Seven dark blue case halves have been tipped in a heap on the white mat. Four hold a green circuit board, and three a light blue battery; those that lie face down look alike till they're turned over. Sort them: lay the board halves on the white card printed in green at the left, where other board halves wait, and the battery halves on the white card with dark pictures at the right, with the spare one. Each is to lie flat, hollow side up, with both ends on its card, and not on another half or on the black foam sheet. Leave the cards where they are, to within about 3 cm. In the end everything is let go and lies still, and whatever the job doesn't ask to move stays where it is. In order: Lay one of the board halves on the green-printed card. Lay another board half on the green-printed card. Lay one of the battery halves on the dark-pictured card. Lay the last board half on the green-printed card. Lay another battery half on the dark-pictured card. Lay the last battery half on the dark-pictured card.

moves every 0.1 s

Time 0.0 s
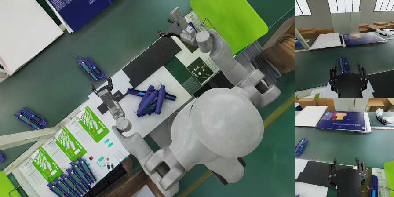C586 R520773363437557552564502576071e621765285 L439772293449525582585500553071e515764172

R496502491500499499500 L494499495494504500500
R492504481 L488498489489508501500
R488506472500497499500 L481492485487510503495
R487508468500496499500e505499494 L480493485485511502495
R487508468500496498500e505499496 L479491485485512503494
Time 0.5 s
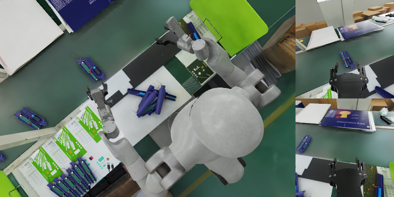C586 R515776352436558550562500579071e621766282 L433772287463543582592510537066e500759167

R488508468500496497500 L479491484485512503500
R488507468500495497500 L479494483485511502495
R488507467499495498500 L478494484485511502500
R488506468500495497494 L478494484485511503495
R488507467500494497494e501499504 L478494484484511503500
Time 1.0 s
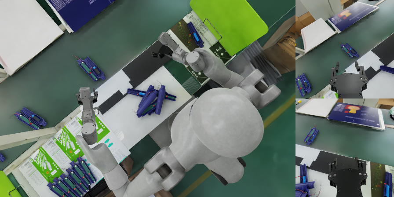C586 R510779338436562546556496583069e621766279 L425770279477562575597519514061e477746162

R488506467500493497495e502499508 L481496485485510502500
R489506469501493496500 L482495486487509502500
R489505468501492496500 L486496490490507501500
R489505468500492496500 L488496492493506501500
R489505469501491495500 L494497496496503501500
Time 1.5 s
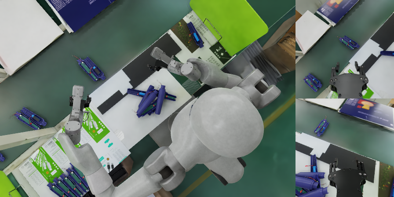C586 R504783320435567537543492590064e620766283 L418769273487577563598521494059e463730163

R489504468501490495500e491501514 L496498499
R490505468501489494500e492497530
R491505470502488493500
R492504472503487492495
R492503473503486492495
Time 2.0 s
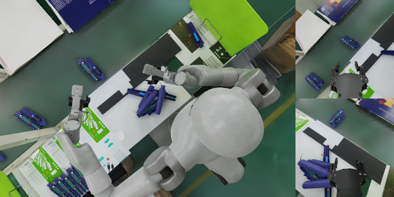C586 R500787303437574524524489596063e615764296 L417768273487577562597522494059e462729163

R493503476504484491495
R494502476504484491500e470477554
R495500480504484491500
R495500483504483491500
R495500484504483492500e464466541
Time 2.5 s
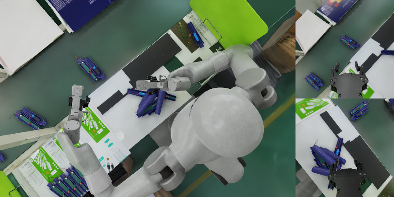C586 R499790288447584508492486599058e601754319 L417768273487577562597522494059e462729163

R496499486504484492500
R497499488504484491500
R497498487503483491500e461454530
R498497489503483492500e461448527
R498496493504484492500
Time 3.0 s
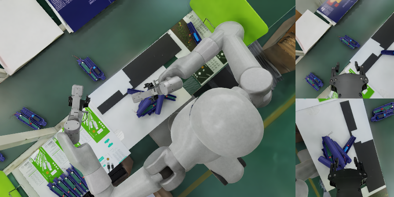C586 R500791278464593495458488590058e582732335 L417768273487577562597522494059e462729163

R500497492504483491500
R500498492503483492500e464447508
R498497499503490496500
R498497501503492496495
R503500495502489494495e479470498
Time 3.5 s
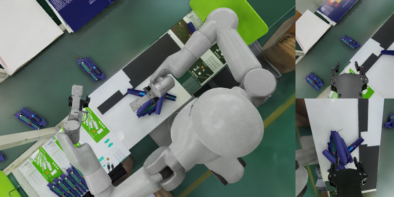C586 R501791274477597491439493579057e569715338 L417768273487577562597522494059e462729163

R501499496502490495500e479468496
R500497498503490495500
R501498497502490495500
R501499496501491495500
R501500498501493496500e483467491
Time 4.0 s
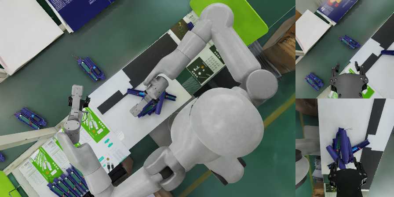C586 R503791271490599488424500565054e560703335 L417768273487577562597522494059e462729163

R500500499502495497500e483464490
R499498503503497499500
R499498502
hold
hold
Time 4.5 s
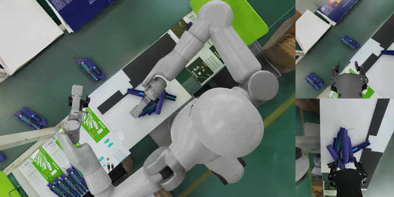C586 R503791271492599490422500563054e556695332 L417768273487577562597522494059e462729163

hold
R497510496
R494519492501500499500
R494526488e478504483
R495529487501499498500e477503480
R495525495
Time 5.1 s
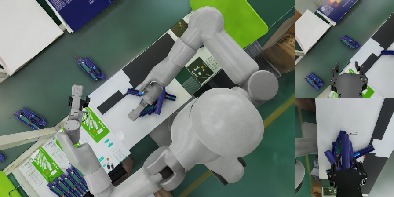C586 R500801268493599492422500563054e549698327 L417768273487577562597522494059e462729163

R497522496
R500517497
R501513497
R500507498500500500460
R500503499500500500460e497497497
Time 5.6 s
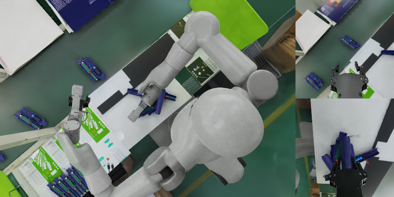C586 R500808266493599492422500562038e547701325 L417769273487577562597522494059e462729163

R500501499500500500460e497496497
R499500501501500500466
R499500501501500500466
R499500501500500500466
R499493500
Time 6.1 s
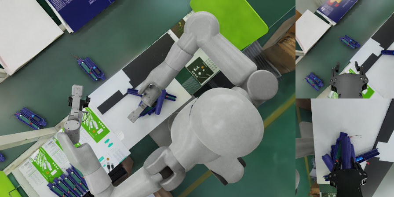C586 R500807266493599492422500562036e547700325 L417769273487577562597522494059e462729163

R499487500
R500476500
R500469501
R498472501
R499478501e500476498
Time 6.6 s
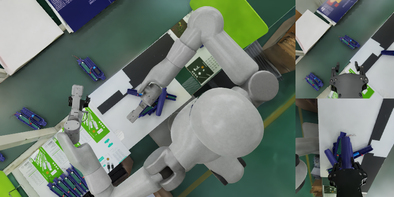C586 R500796266494599491422500563036e548694326 L417769273487577562597522494059e462729163

R500488500e499482497
R499495502
hold
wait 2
R500499500495500502490 L512501499506502496500
R498497501489500505490 L524502498511504492500
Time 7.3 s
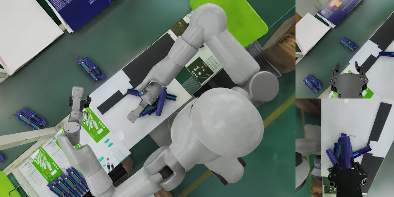C586 R499793266491599486421501562036e551690328 L420768273491574567598519493059e464730161

R498495505485501507490 L531506495512504490500
R499494505483501508490 L533505495513504490500
R499494506482502508490 L533505495514504490500
R499495507482502507490 L532505495513504489500
R499495507482501507490 L532504495513504489500
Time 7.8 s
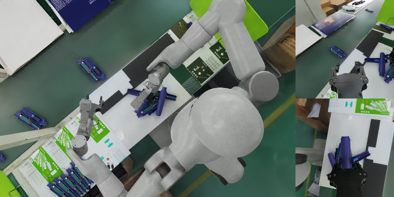C586 R497790267477587456420509560036e567693339 L436769271509555583599504487059e478738154

R498495507482501507490 L531503496514504490500
R497495508483502507490 L531504495514504490500
R497495508483502508490e530524510 L531504495513504489500
R497495507482502508490e528527508 L530503495513504489500
R497495507481502507490 L530503496513504490500
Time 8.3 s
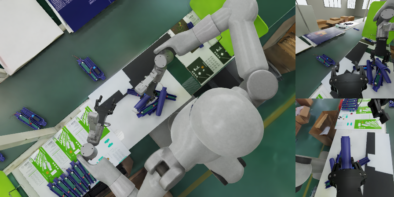C586 R496786269466567434419515557036e580701344 L451769270523532592597492479059e490745153

R497495508482501507490 L531504496513504489500
R496495508483501508490 L532504496514504489500
R495495508483502508490 L531504496513504489500
R496495508482502507490 L531503496513504489500e511501498
R496495509483501507490 L529503496513504490500e506499497
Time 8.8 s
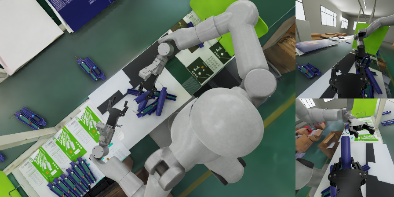C586 R493781272457533416416521551036e586713343 L468769268535500594592481466059e500750154

R495495508485501506490 L527506495510504491500
R496497505489501504490 L519503497508502493500
R497498504492500503490e502519494 L515502498507502495500e498498498
R497497504492500503490e501517494 L514501499506502495500e492495496
R497497503493501503490 L513503499504502496500
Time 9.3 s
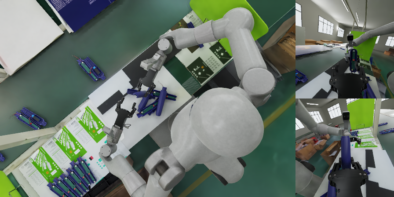C586 R492778275455514412415523547036e587722341 L478770266539484591588476458059e500750153

R498498502495500502490 L510501499504501497500
R498499502497500501490 L505500500503500498500e492495497
R498499501498501501490 L504500500502500498500e487493496
R498498501497500502490 L507502499502502498500
R499498502497500502490 L507501499503501498500
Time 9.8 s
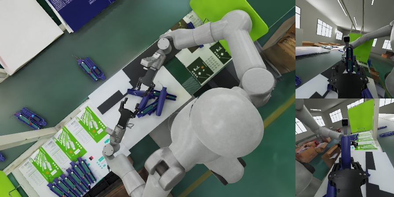C586 R491777276455508411414523546036e586725340 L481771266539478589586475456059e498749153

R498499502497500501490 L506500500503501498500e493498500
R499499501 L505499500503501498500e489495498
L503501500
hold
hold
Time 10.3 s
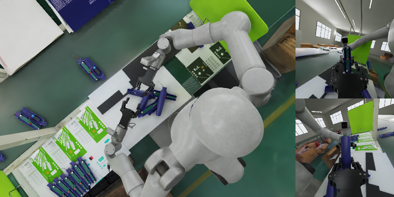C586 R491777277455506411414524545036e586726339 L483771266540474588585475454059e496748153

hold
L504497506
L509495513499499500500
L512493517
L512493515e494498500
L509494513e491497500
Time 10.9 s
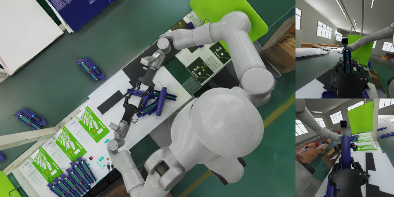C586 R491777277455506411414524545036e585726339 L487769272539475589586474455059e495748154

L506497507
L504497507
L504497508
L504496508
L504497507
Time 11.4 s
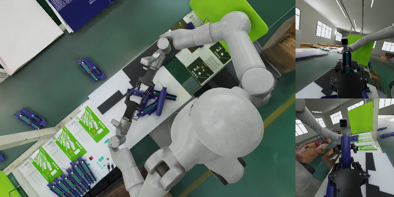C586 R491777277455505411414524545036e585726339 L489768276539475589586474455059e494749155

L503498505e496498500
L503498505e495498500
L503497506
L502497505
L501498502500500500460
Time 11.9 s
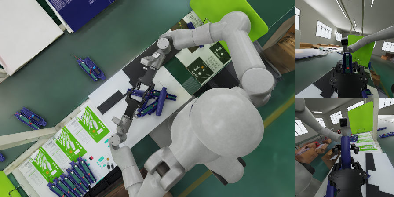C586 R491777277455505411414524545036e585726339 L490767278539475589586474455053e492749156

L501499501500499500460
L501500500500500500460
L501500499500500500469
L500500500500500500469
L500500500500500500469
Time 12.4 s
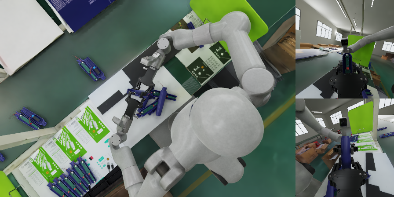C586 R491777276455505411414524545036e585726339 L490767278539475589586475455032e492749155

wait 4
R500500501500500500520
R500500501500500500520
R500500501500500500517
R501500502
R504499508 L494502492498499500490
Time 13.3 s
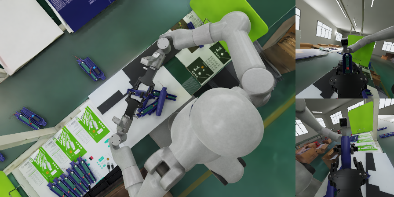C586 R491777277455505411414524545054e586726339 L489767278539475589586474456032e492748155

R507499514 L488503483496499500490
R508501521502501500500 L486505488489497500490
R509502524504500499500 L485507497483495500490
R505506516509498498500 L489506503482495500490
R499511506514497497500 L490506506482494500490
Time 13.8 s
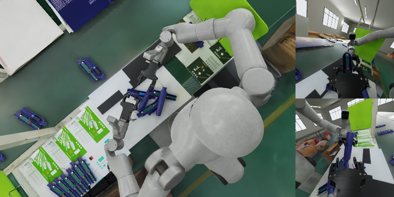C586 R494779285456514411414522546054e588722341 L482770276531498595589464471032e488737148

R495510497515496498500 L489506505482494500490
R493508493514496498500 L488506504483495500490
R494508491514496497500 L486507502483495500490
R496508491514496497500 L485507500482495500490
R498507491514496498500 L483507498482495500490
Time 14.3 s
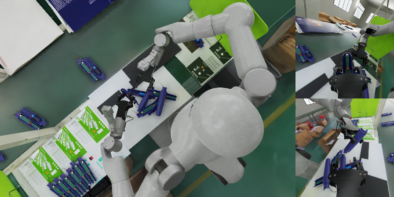C586 R492784282463539416412514545054e583714343 L474775277520530593590457494032e481727145

R500507492515495498500 L482507497483495500490
R502506493515495497500 L480509495482495500490
R502505493514496497500 L479509494482495500490
R504505494514496498500e495488501 L477507494483495501490
R506505494515496498500e495488500 L476508493483495501490
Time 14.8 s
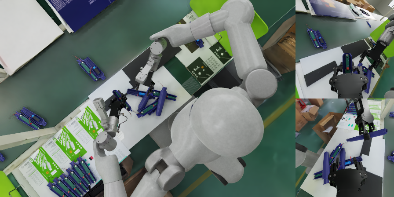C586 R493788280470560426410508542054e580707343 L464781274513557581589457516032e474721146

R507504494514496497500 L474508491483495501490
R508504494514495497500 L473509489483495501490
R509504496515495498500 L471509488483494501490
R511503496515496498500 L470509488483494501490
R512503496514496497500 L470509488483495501490
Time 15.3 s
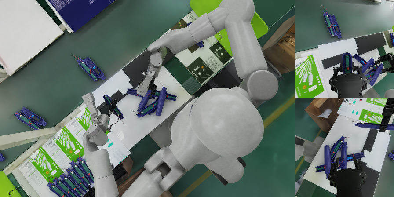C586 R497791278478580444407501538054e576698343 L450788266505583556585468541032e465720154

R513503496514495497500 L470508488484495501490
R513503497515495497500 L471507489486495501490
R515502497515496497500 L472508488486495500490e485503520
R516502497514496498500e491490496 L472509487486495500490e484499520
R517502498514495498500e490492495 L469508485485495501490
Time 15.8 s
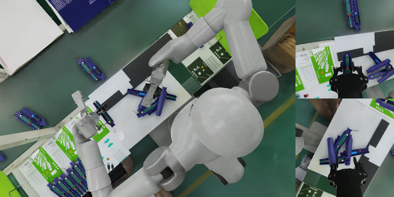C586 R505793277486593466405497532054e570692340 L436794257501596530581482556032e459723163

R517501498514495497500 L472508486486495500490
R517500497514495497500 L472508487487495501490
R518501498515496498500 L472511485487495501490
R520501498514496497500 L474514485487496500490
R513500497508497498500 L483507492493498501490
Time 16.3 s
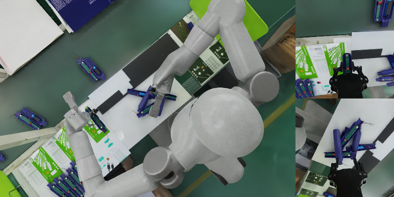C586 R513793277492599488403495526054e564688337 L425801249501600507576494565032e452720173

R509499498506497499500 L488509496496499501490
R511500500508498499500 L490515495496498500490
R511500499508497499500 L492516494495498500490
R507500497504498499500e490491492 L495509497
R506500499503499499500e490489491 L497508499
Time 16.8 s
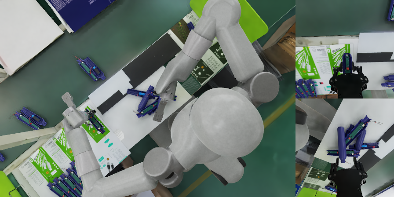C586 R518793276494600499403495522054e559686333 L420807247500600501575500566032e450721178

R506500502505498499500 L498509500e497495503
R507500501505498499500 L500510499e496494504
R506500500504499499500 L497506498
R505500499503499499500 L497505498
R505501498e492490491 L499506500
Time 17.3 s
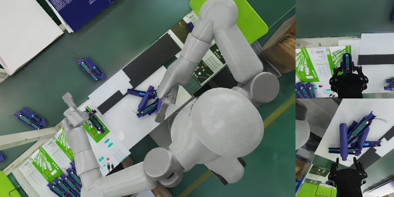C586 R521793276496600506402495520054e556684331 L419811247500600501575500566032e450720179

R505501499502499499500e491487490 L500508499
R503499503504498500500 L500507499e497494504
R503500501 L500504499e496492503
R502500500 L496499499
L498499499
